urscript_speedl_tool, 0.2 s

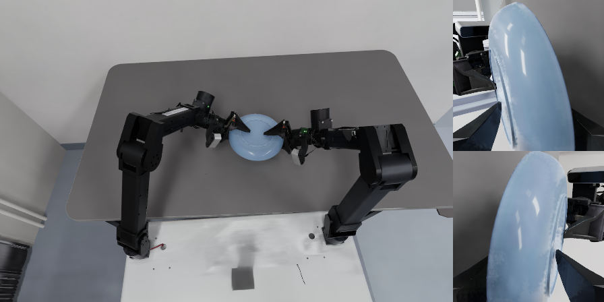R 133 763 471, -90 38 19, -37 -92 11, 60. L 45 760 487, 91 39 -17, -38 92 7, 56. Camera 843, -2 88 48, 100 2 0

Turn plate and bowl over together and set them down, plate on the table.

speedl(in_tool([0.001, 0.104, 0.080, -0.31, 0.28, -0.11]), a=5) # right
rq_move(105) # right
speedl(in_tool([0.027, -0.021, -0.149, 0.31, -0.30, -0.08]), a=5) # left
rq_move(113) # left
